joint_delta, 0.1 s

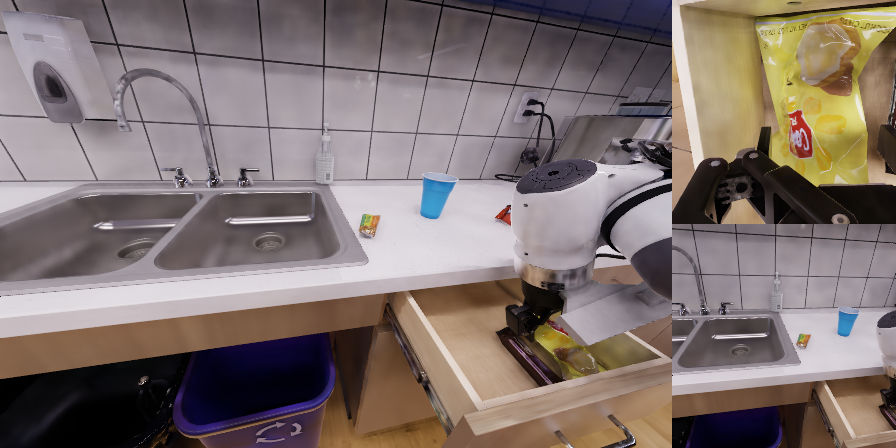R joints 6 32 -9 -138 -60 153 59, 417 -84 88, -7 -47 -88, 7 88 -48, 78. Camera 250 407 441, 86 -23 -46, -24 -97 5

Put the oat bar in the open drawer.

R500472514486523481484499
